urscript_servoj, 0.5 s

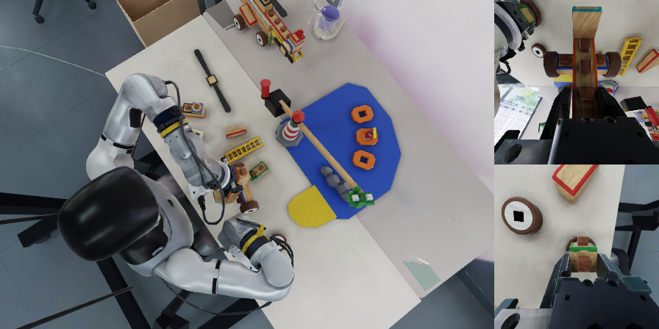R joints -85 -63 102 -48 -76 -79 32, 114 -190 34, -3 -25 -97, -100 4 2, 31. L joints -120 42 -88 -29 2 -3 -60, 210 -47 177, 30 -31 -90, 34 92 -20, 31. Camera 177 -135 900, 11 15 -98, 78 -63 0
servoj([-1.4890, -1.1045, 1.7862, -0.8449, -1.3297, -1.3824, 0.5616]) # right
rq_move(159) # right
servoj([-2.0884, 0.7356, -1.5351, -0.5148, 0.0381, -0.0489, -1.0439]) # left
rq_move(158) # left

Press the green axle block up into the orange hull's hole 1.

servoj([-1.6538, -1.1359, 1.8213, -0.8876, -1.2738, -1.3653, 0.4965]) # right
rq_move(255) # right
servoj([-2.1037, 0.6755, -1.5209, -0.4654, 0.0100, -0.0186, -1.0576]) # left
rq_move(255) # left
